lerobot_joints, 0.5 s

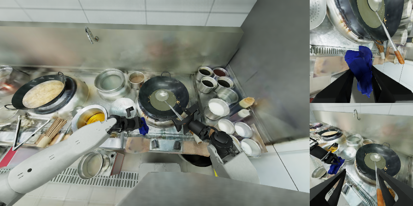R joints 22 -22 15 145 -11 -48 10, 382 -58 394, 74 55 -37, 60 -80 0, 78. L joints 4 63 -36 -128 123 25 -46, 386 152 233, 29 -47 -83, 9 -85 52, 37. Torso joints -126. Base. Camera 160 61 846, 54 0 -84, 0 -100 0
{"right_j1.pos": 22.2, "right_j2.pos": -21.8, "right_j3.pos": 14.7, "right_j4.pos": 145.2, "right_j5.pos": -10.7, "right_j6.pos": -48.1, "right_j7.pos": 10.1, "right_grip.pos": 87, "left_j1.pos": 3.5, "left_j2.pos": 62.6, "left_j3.pos": -36.1, "left_j4.pos": -127.9, "left_j5.pos": 123.2, "left_j6.pos": 25.4, "left_j7.pos": -46.5, "left_grip.pos": 42, "t1.pos": -125.8, "forward.pos": 0.0, "left.pos": 0.0, "turn_left.pos": 0.0}

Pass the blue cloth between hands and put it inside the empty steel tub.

{"right_j1.pos": 22.2, "right_j2.pos": -21.8, "right_j3.pos": 14.7, "right_j4.pos": 145.2, "right_j5.pos": -10.7, "right_j6.pos": -48.1, "right_j7.pos": 10.1, "right_grip.pos": 86, "left_j1.pos": 2.2, "left_j2.pos": 58.0, "left_j3.pos": -31.0, "left_j4.pos": -129.3, "left_j5.pos": 129.0, "left_j6.pos": 17.3, "left_j7.pos": -37.8, "left_grip.pos": 38, "t1.pos": -125.8, "forward.pos": -0.2, "left.pos": 0.0, "turn_left.pos": 0.0}
